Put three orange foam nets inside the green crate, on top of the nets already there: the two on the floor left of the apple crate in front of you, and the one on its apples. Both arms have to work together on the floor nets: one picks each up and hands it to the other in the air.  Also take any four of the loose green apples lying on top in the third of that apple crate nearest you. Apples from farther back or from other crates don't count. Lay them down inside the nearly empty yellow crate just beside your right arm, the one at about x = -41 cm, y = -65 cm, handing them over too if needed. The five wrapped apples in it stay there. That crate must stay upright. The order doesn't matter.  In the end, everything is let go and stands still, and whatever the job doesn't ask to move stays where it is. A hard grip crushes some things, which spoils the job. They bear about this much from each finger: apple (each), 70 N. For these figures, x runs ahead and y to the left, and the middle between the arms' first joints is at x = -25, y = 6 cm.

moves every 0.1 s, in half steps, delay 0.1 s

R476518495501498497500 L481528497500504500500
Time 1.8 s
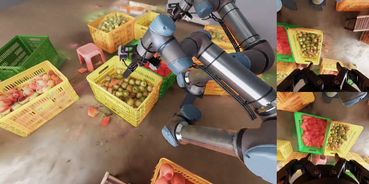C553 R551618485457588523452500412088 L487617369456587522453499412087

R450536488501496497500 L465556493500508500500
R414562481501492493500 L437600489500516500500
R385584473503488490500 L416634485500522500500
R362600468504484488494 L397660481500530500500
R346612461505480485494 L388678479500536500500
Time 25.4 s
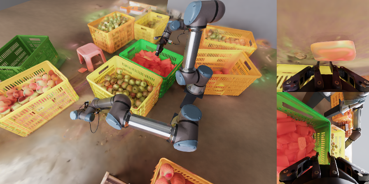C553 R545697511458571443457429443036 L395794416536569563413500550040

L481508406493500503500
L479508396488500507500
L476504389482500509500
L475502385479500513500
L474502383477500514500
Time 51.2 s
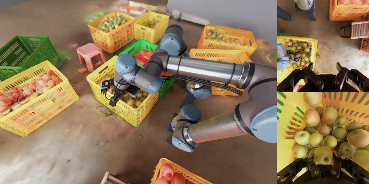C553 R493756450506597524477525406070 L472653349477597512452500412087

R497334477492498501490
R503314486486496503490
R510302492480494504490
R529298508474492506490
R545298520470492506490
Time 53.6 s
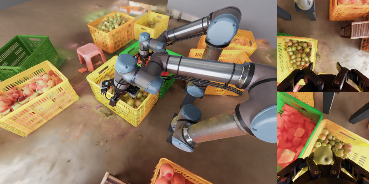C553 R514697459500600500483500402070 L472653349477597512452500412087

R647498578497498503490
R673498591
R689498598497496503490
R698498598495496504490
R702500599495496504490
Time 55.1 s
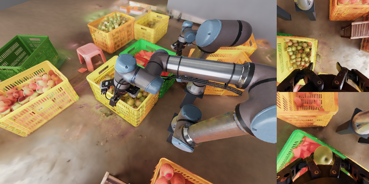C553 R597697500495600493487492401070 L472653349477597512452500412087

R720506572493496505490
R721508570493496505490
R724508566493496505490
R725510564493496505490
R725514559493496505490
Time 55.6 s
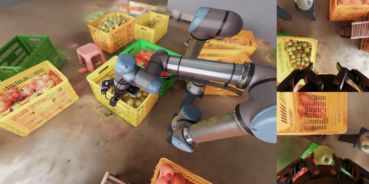C553 R629698511493599489490488401070 L472653349477597512452500412087

R726518557493496505490
R720538553493496505490
R717558550493496505490
R699594542493496505490
R680626534493496503490
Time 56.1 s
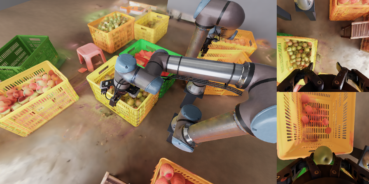C553 R662702519490598485492484402070 L472653349477597512452500412087

R649660526493496503490
R622686517493496503490
R590704509493496505490
R565716501495496504490
R549724497495498504490
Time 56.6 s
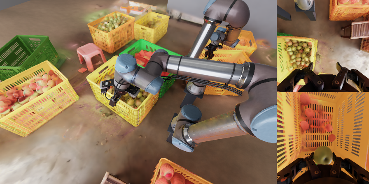C553 R684726523488598481494481402070 L472653349477597512452500412087

R539728495
R530728494
R524726495498498501490
R515708494
R509692496
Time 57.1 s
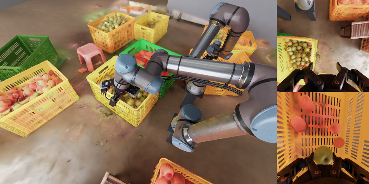C553 R690759523487597480496479402070 L472653349477597512452500412087

R505660496
R503636497
R501608497
R502588499
R502562499
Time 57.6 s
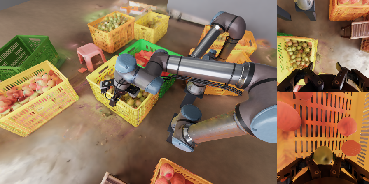C553 R690783523487597479496479402070 L472653349477597512452500412087

R502540499
R502522499498500501514
R502510499498500501514
R502506499500500500514
R500502500500500500514
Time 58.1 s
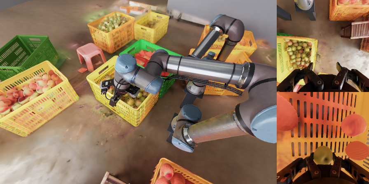C553 R691789523487597479496478402070 L472653349477597512452500412087

R500502500500500500514
hold
hold
hold
hold
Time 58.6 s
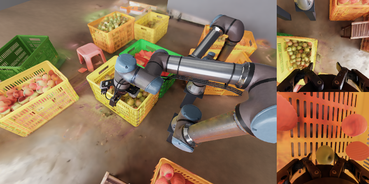C553 R691789523487597479496478402083 L472653349477597512452500412087

hold
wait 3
R498472501
R496446500
R492402501
R487366501
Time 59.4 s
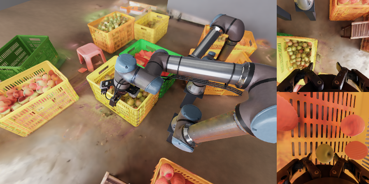C553 R690786522487597479496478402083 L472653349477597512452500412087

R483328500
R479298502
R475278502
R470268501499502498500
R461264499501504497500
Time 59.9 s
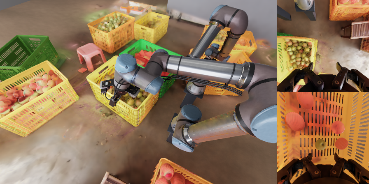C553 R689760523487597479496478402083 L472653349477597512452500412087

R454262497500506496500
R432268493500508496500
R414274490500510496500
R380298480500512496500
R352320470500512496500
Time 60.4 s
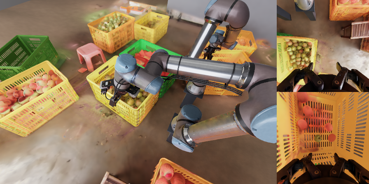C553 R681725523488597479493478403083 L472653349477597512452500412087

R320360461500514494500
R297392453500514494500
R281426445500514494500
R272450440500514494500
R269466432501514493500
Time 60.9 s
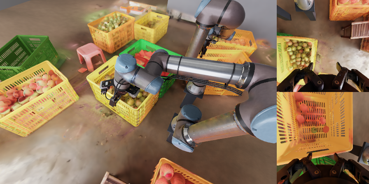C553 R654704517490597480485479403083 L472653349477597512452500412087

R269476426501514493500
R270482419501514493500
R272486412501514493500
R273490405500514494500
R275492400500516494500
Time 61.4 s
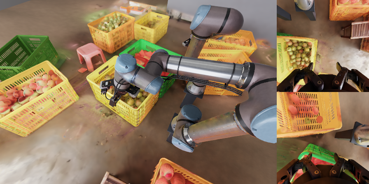C553 R619700507492598481477480405083 L472653349477597512452500412087

R279494394500516494500
R282494388500516494500
R284496383500514494500
R286496378500514494500
R288498373500514494500
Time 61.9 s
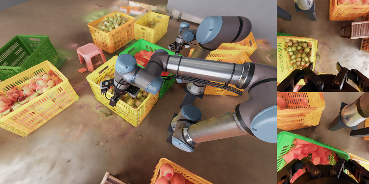C553 R582699490494598482468481407083 L472653349477597512452500412087

R291500369501514493500
R294500366501514493500
R295502363501514493500
R298502360500514494500
R299504357500514494500
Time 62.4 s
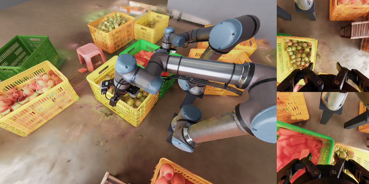C553 R554699472497598482461482410083 L472653349477597512452500412087

R298504356500514494500
R298504356500514494500
R298504354500514494500
R298506354500514494500
R299514353500514496500
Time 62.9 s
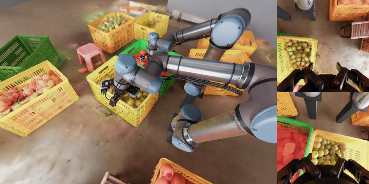C553 R524699451499598482454484413083 L472653349477597512452500412087

R299522353500514496500
R311554359501514493500
R319582364501514493500
R348628383501512493500
R374666398500512494500
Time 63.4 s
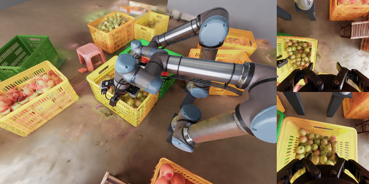C553 R495705431501598483447486416083 L472653349477597512452500412087

R413688423500510496500
R443700445500510496500
R470682463499508498500
R486662476499506498500
R494614485
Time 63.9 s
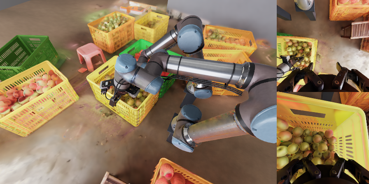C553 R482731420502598483442487419083 L472653349477597512452500412087

R500576489
R501542493
R502522495
R501512497
R501508497
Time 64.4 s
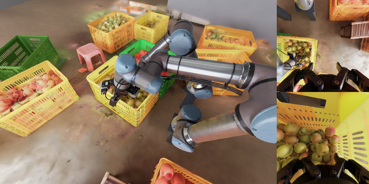C553 R481742419502598483441487420083 L472653349477597512452500412087

R501504497
hold
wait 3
R502528495
R503556490
R505578485
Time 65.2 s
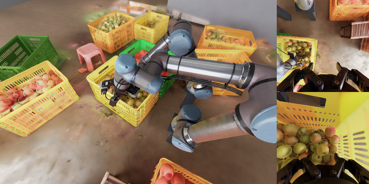C553 R481744418502598482441487420083 L472653349477597512452500412087

R504592483502498499500
R504592483
R504592483
R503584486
R502576488
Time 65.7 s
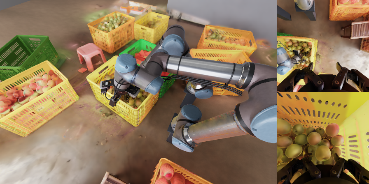C553 R482757416503598483442488420083 L472653349477597512452500412087

R499556492500500500460
R498538496500500500460
R497522499500500500460
R497510499
R497504499501500502460
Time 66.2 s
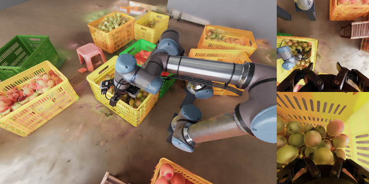C553 R483764414503598483442488420074 L472653349477597512452500412087

R499504503500500500460
R500484504500500500460
R499464509500500500460
R499424513
R497388519
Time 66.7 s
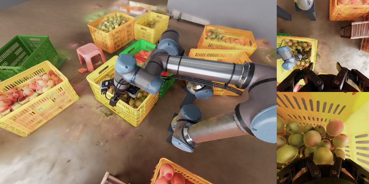C553 R483764414503598483442488420072 L472653349477597512452500412087

R495348519503498503490
R496320517507494501490
R500300515512488504490
R503286514515482505490
R517282521517478506490
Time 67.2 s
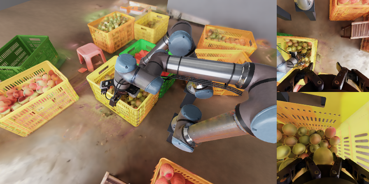C553 R482742417503599485444489418072 L472653349477597512452500412087

R532282530520474507490
R559294549520474507490
R581308566520472507490
R596340575517476504490
R603368583514482503490
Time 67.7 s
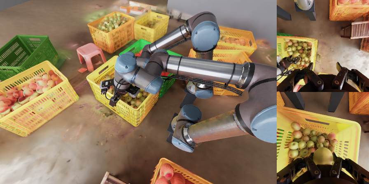C553 R488710422501600495455496411072 L472653349477597512452500412087

R580410564510488503490
R555444545507492501490
R532468526
R514484514
R507490508
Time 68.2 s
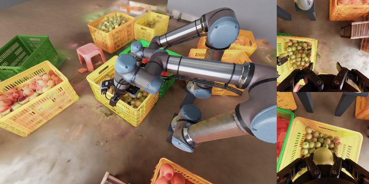C553 R499697430500600500461500408072 L472653349477597512452500412087

R502494506
R502496504
hold
hold
hold
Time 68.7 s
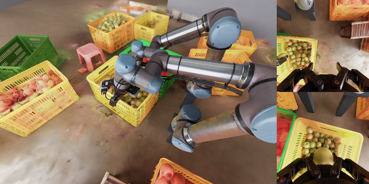C553 R500696431500600500462501408072 L472653349477597512452500412087

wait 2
R531502522
R561500544
R608500579498498501490
R645498605
R675498627496494502490
R696498640496494502490
R709498648494492502490
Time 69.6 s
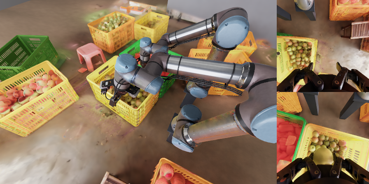C553 R516696444500600500462500407072 L472653349477597512452500412087

R717498651494492502490
R722498651494492502490
R722500653494492502490
R727500649494490502490
R729500644494490502490
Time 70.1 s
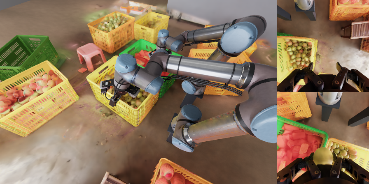C553 R548695468499600497466497406072 L472653349477597512452500412087

R734502638493490505490
R738502632493490505490
R741502624493488505490
R745504618493488503490
R750504610493488503490
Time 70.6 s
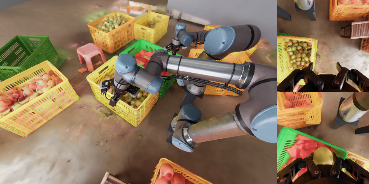C553 R583696490498600494471493404072 L472653349477597512452500412087

R754504604493488503490
R758504598493488503490
R761506590493488503490
R765508582493488503490
R767508577493488503490
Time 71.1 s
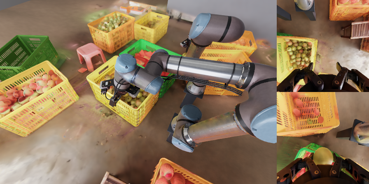C553 R621696506497599490478489403072 L472653349477597512452500412087

R769510567493488505490
R772510562495488504490
R773518555495488504490
R773526550494488502490
R765556545493488503490
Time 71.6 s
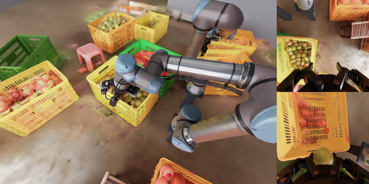C553 R661698516495599486484486402072 L472653349477597512452500412087

R754584541493488503490
R725632533493488503490
R697670528493488503490
R652710518494490502490
R614738510494490502490
